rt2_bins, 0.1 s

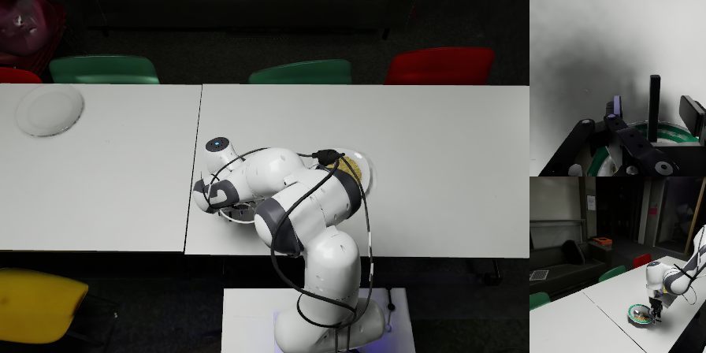R 404 267 69, -21 -3 -98, -6 100 -2, 60. Camera -121 142 1363, 46 1 -89, 0 -100 -1

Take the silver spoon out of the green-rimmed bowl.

0 128 128 128 128 129 129 80
